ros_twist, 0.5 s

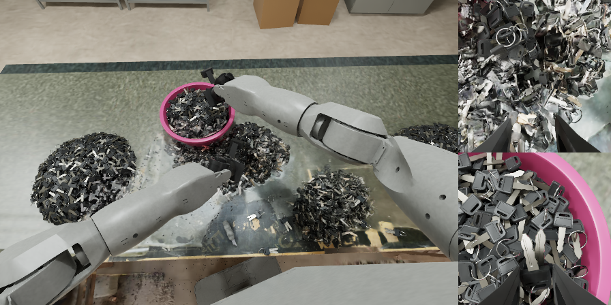R 806 -133 147, 53 11 -84, 21 -98 1, 28. L 487 -107 116, 29 -40 -87, -70 -71 9, 39. Base. Head -20 63. Camera 179 33 897, 43 -16 -89, -35 -94 0

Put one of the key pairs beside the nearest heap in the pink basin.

right_twist: {linear: {x: 0.036, y: 0.013, z: -0.033}, angular: {x: 0.01, y: 0.01, z: -0.05}}
right_gripper: {position: 0.012}
left_twist: {linear: {x: 0.000, y: 0.000, z: 0.000}, angular: {x: 0.00, y: 0.00, z: 0.00}}
left_gripper: {position: 0.039}
cmd_vel: {linear: {x: 0.000, y: 0.000}, angular: {z: 0.000}}
head: {pan: 0.00, tilt: 0.00}
